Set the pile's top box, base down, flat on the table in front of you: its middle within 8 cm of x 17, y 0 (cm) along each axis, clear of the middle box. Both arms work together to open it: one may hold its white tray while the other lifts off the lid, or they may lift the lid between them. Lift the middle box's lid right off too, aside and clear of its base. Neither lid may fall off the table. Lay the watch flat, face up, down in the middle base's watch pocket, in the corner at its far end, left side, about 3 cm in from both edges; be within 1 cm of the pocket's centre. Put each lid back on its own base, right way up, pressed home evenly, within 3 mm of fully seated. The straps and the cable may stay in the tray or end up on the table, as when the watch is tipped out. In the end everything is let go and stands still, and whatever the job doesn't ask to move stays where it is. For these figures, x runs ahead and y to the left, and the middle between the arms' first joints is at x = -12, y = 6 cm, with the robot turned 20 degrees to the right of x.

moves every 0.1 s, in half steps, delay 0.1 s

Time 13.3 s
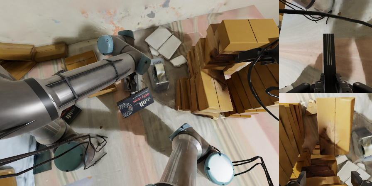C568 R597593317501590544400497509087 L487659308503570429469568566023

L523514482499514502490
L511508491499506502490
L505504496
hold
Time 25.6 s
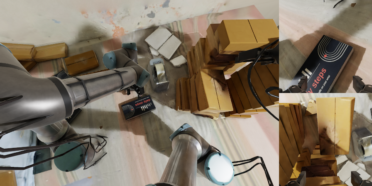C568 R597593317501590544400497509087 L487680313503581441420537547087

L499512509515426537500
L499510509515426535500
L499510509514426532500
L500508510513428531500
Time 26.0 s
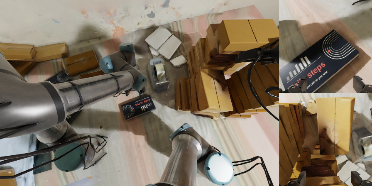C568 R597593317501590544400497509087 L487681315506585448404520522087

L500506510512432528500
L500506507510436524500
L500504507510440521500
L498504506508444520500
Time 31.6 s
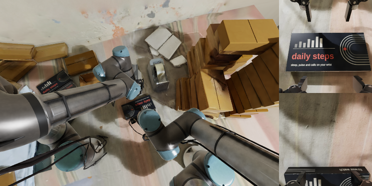C568 R499680286491597524406500465087 L487683317514591462406499465087

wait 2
R500510500 L500512500
R500520500 L501520498
R500526500 L502530497
R501530498 L501534496498500499500
R501530498 L502534494
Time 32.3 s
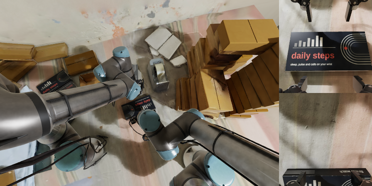C568 R499682286491597524406500465087 L487684317514591462406499465087

R501528498 L503534495
R501526498 L503530495497500498500
R501524498 L501528496
R500516500 L501522496
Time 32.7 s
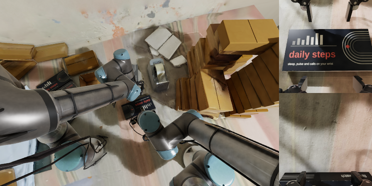C568 R499686286491597524406500465087 L488688317514591461406500465087

R500516500 L501520496
R499514502 L501518496
R499516502 L501518496
R499516502 L501516496
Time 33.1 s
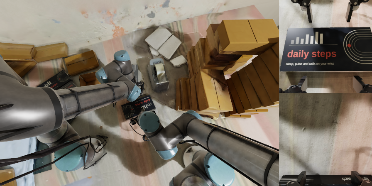C568 R499688286491597524406500465087 L488690316515591461406500465087

R499514502 L500516493
R499514502 L500514493
R499512502 L500514493
R499512502 L502512494
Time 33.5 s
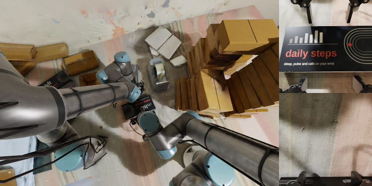C568 R499690286491597524406500465087 L488692316515591461406500465087

R500508500 L501510496
R499506502 L502508494
R498506503 L502508494
R498506503 L503506492
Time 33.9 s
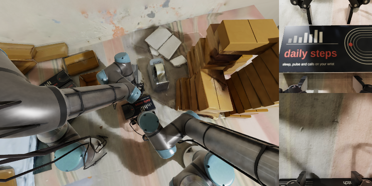C568 R499691286491597524406500465087 L488693316515591461406500465087

R498506506 L503506492
R497504508 L501506491
R497502508 L501506491
R497502508 L501504491
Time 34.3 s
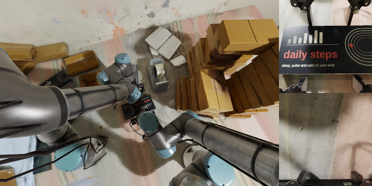C568 R499692286491597524406500465087 L488694315515591461406500465087

R496500509 L501504491
R496500509 L501502491
R496500509 L504502491
R496500509 L503500492
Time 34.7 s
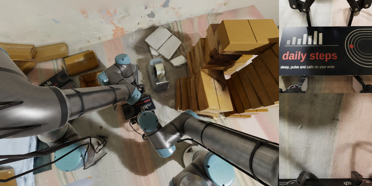C568 R499692287491597524406500465087 L488694314515591460406500465087

R497498508 L502500494
R498498506 L501500496
R498498506 L501500496
R498498506 L501500496
R498498506 L501500496
R499498504 L501500496
R499498504 L501500496
R499496504 L501500496
R498496506 L501500496
R498498506 L502500494
R498492506 L502496494
R498484506 L502490494
R498476506 L502480494
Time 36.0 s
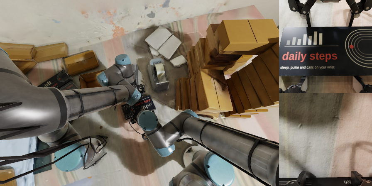C568 R499692287491597524406500465087 L489694314515591461406500465087

R497466508 L501470496
R497456508 L501460496
R497448508 L501452496
R497440508 L501446496
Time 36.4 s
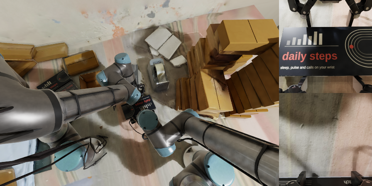C568 R499689287491597523406500465087 L489691314515591461406500465087

R497436508 L501442496
R497448508 L501456496
R497462508 L501468496
R497476508 L501482496
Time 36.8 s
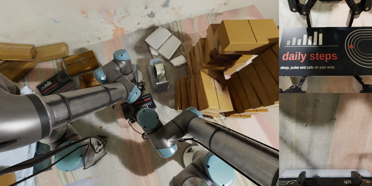C568 R499683287491597523406500465087 L489685314515591461406500465087

R497484508 L501490496
R497488508 L501496496
R497492508 L501498496
R497492508 L501500496
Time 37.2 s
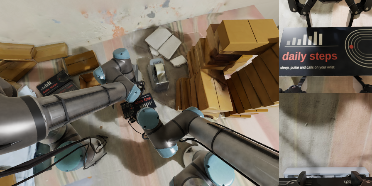C568 R499682287491597523406500465087 L489683314515591461406500465087

R497492508 L501500496
R497492508 L501500496
R499492494 L503500485
R500494483 L504500473
R501494474 L505500462
R502496465 L506500453
R503496461 L507500449
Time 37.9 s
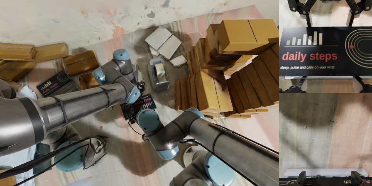C568 R499681285491597523406500465087 L489683312515591461406500465087

R502496458 L508500447
R504496456 L506500446
R504496456 L507500444499502502500
R504496456 L507502444
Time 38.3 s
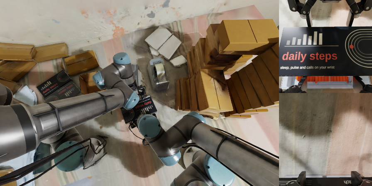C568 R499681280491597523406500465087 L489683306515591461406500465087

R502498455 L507502444
R501496467 L506502456
R501498467503502502500 L506502456
R501498467 L506502456
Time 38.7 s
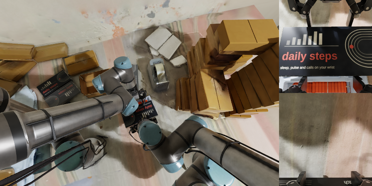C568 R500682274491597523406500465087 L490683301514591461406499465087

R502498462 L507502451
R501500460 L507504449
R502500458 L508504447
R502500458 L506504446
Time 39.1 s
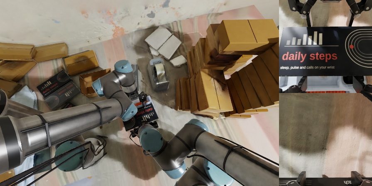C568 R500682269491597524406500466087 L491683296513591461406499465087

R501500457 L506504446498502499500
R501498467 L505502457
R501502467 L505506457
R501504467 L506508456
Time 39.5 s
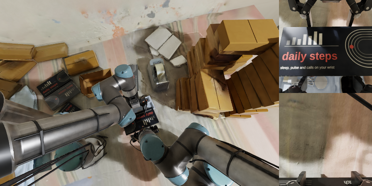C568 R501682264491597524406500466087 L491684290513591461406499466087

R501506464 L506510453
R503508461 L505512450
R501510460502502501500 L507512449
R500506468 L505510457500502500500
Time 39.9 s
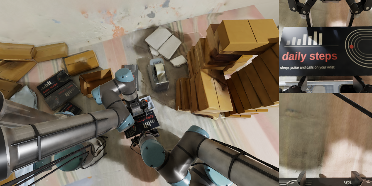C568 R501684259491597524406500466087 L492685285513591461406499466087

R501512471 L506516460
R501516471 L505520462
R500516478 L504520466
R499518487 L503524475
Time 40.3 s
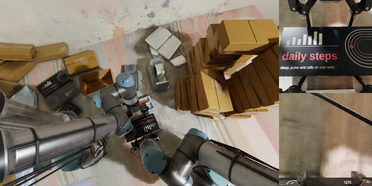C568 R502686254491597524406500466087 L492687281513591461406499466087

R497522493 L503526482
R497518500 L501524488
R498514503 L501520491
R497508505 L500514493
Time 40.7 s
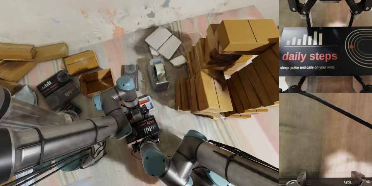C568 R502688252491597524406500466087 L493690279513591461406499467087

R497502505 L502508494
R498498499 L497504500
R501494496 L495500507
R500474493 L495480507
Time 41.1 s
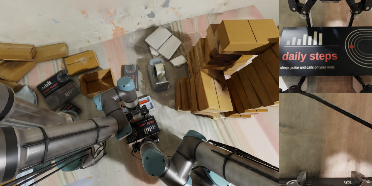C568 R502689252491597524406500466087 L493691279513591461406499467087

R503456492 L496462509
R504420491 L498420510
R502384494 L499386509
R501398496 L498400506506542480489
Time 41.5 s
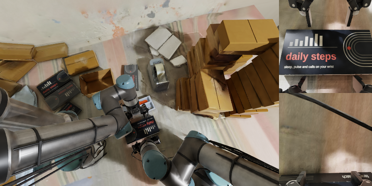C568 R502685251491596525406500467087 L492687280513591461406499467087

R500422497 L498424503513586463489
R501452498 L499456502519624445479
R501474498 L500478500523652436479
R500486500 L500490500525664429479
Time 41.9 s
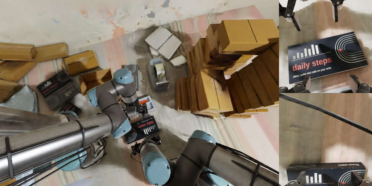C568 R502675251491596525406499467087 L492677280513591461401512495076

R500492500 L500494500525672425480
R499496502 L500496500526678423478
R497496500 L500498500528684422480
L500498500527688419478
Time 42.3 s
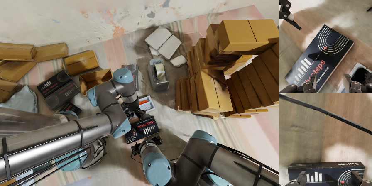C568 R503674251491596525406499467087 L492676280513591461425535556056

L500500500528694417479
L500500500529700416479
L500500500530706411479
L500500500526668428489
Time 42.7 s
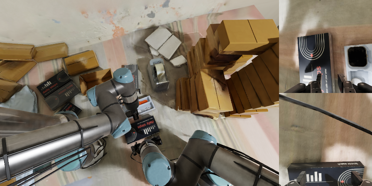C568 R502674251491596525406499467087 L492676280513591461484541590034

L502500501520632443490
L502500501514594459500
L502500501510560475500
L500500500505532486500
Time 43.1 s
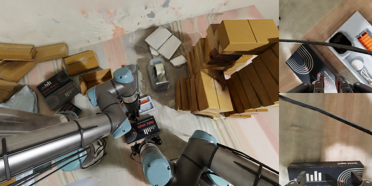C568 R502673251491596525406499467087 L492676280514591461543530585024

L500500500502516494500
L500500500501508498500
hold
hold
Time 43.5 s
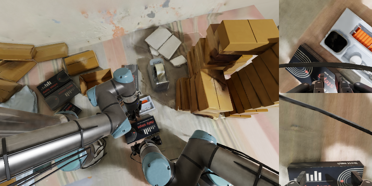C568 R502673251491596525406499467087 L492676280513591461552527581024

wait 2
R502492514504502501500
R507466546509510504500
R519428596517520507500
R537380650529532511500
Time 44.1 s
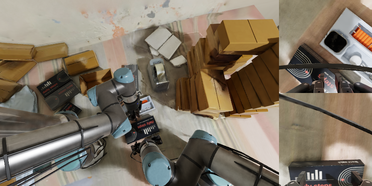C568 R503672253490596526405499468087 L492676280513591461553527580024

R571334693538544512500
R566358661532538510500
R601328673539544507500
R638306669544550504500
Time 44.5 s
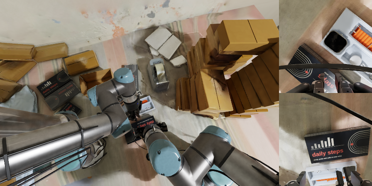C568 R508656272491591540402498482087 L492676280513591461553527580024

R618340631535540502500
R651320622540546499500
R672312600542550495500
R641350571532540496500
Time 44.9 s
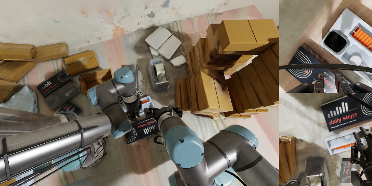C568 R523636290499584555400498500087 L492676280513591461553527580024

R648348554533542494500
R635364533529538493500
R614388521525532493500
R582420511516522494500
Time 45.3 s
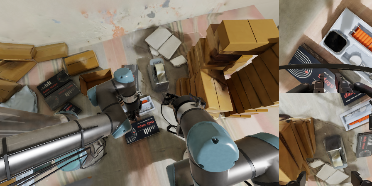C568 R541617298511575565402499517087 L492676280513591461553527580024

R551450504509514497500
R526474501506508499500
R513486499
R507492500
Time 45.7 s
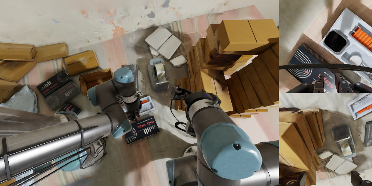C568 R548610299517571568403500525087 L492676280513591461553527580024

R503496500
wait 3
L502500501
L507498505497504498500
L513498509493512495500
L523496516489520492500
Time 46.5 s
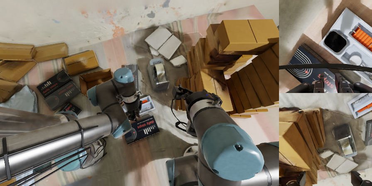C568 R549609299518571568403500526087 L492676281513591461553527580024

L532496524484526489500
L540496533479532485500
L548498543475538480500
L554500552472540473500
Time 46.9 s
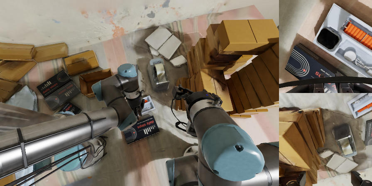C568 R549609299518571568403499526087 L495675283512588454562529573024

L559504563470542467500
L560508571469540461500
L562512579466538457500
L559516587469534454500
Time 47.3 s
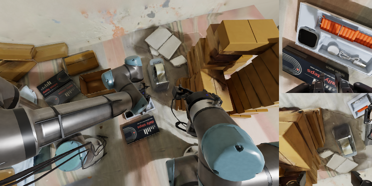C568 R549609299518571568403499526087 L502675290514580441577529557024

L555520592471530451500
L550524593472526449500
L544526591477522450500
L537528587480518452500
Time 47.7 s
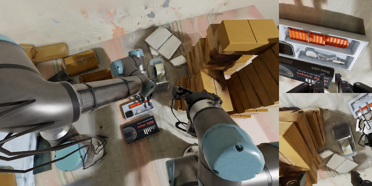C568 R549609299518571568403499526087 L509678300520568429588519543024

L531526578484512457500
L525524566488510465500
L517518549491506474500
L512512532494504484500
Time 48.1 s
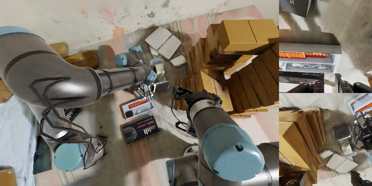C568 R549609299518571568403499526087 L513681310527558423593505536024

L506508519497502491500
L503504509
L502502504
hold
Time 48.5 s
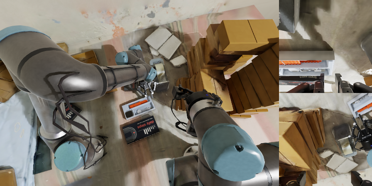C568 R549609299518571568403499526087 L513682313529556422594501535024

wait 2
L500506503
L500510503
L500514503
L500516503
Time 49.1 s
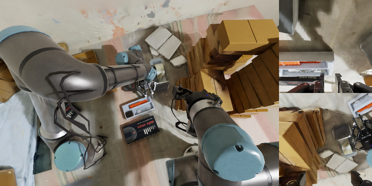C568 R549609299518571568403499526087 L514682313529555422594501535024

L500516503
L500514503
L500514503
L500500500
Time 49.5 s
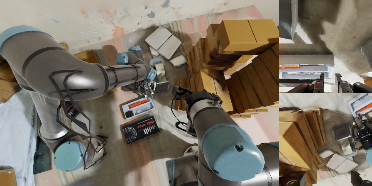C568 R549609299518571568403499526087 L513684313529555422594501535024

hold
L498498499
hold
L500498500499484502500
L500500500500468503500
L500504500499468502500
L500506500499476502500
L500508500500484500500
L500508500500492500500
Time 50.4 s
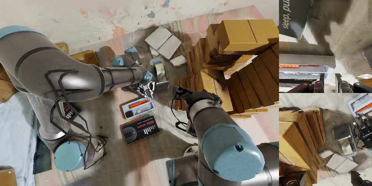C568 R549609299518571568403499526087 L514684313537555425589501545024

L500508500
L500508500
L498508499
L498508499
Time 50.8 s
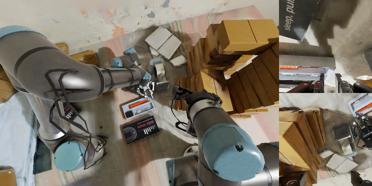C568 R549609299518571568403499526087 L514685313539555427588501548024

L498508499
L498508499
L498510499
L498510499
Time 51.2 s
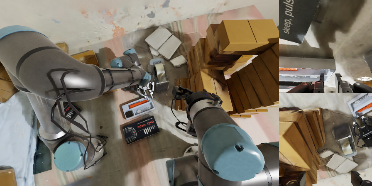C568 R549609299518571568403499526087 L514686314539555427588501548024

L498510499
L498508499
L498508499
L498506499
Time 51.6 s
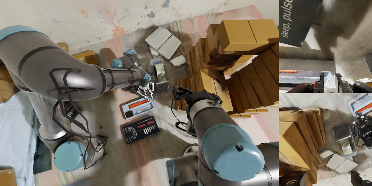C568 R549609299518571568403499526087 L514687314539555427588501548024

L498504499
L498504499
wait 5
L498502499
L498502499500500500475
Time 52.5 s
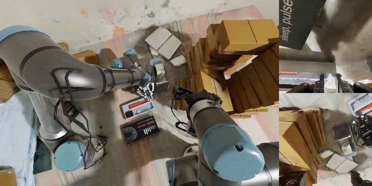C568 R549609299518571568403499526087 L514688313539555427588501548024

L500502500500500500475
L500502500500500500475
hold
L500500500500500500488
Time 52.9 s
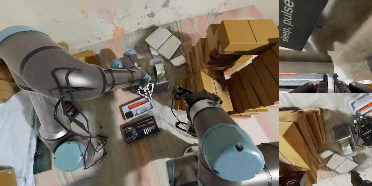C568 R549609299518571568403499526087 L513688313539555427588501548011

L500500500500500500489
L500500500500500500490
L500500500500500500490
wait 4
L500488500
L498478499
L492452497
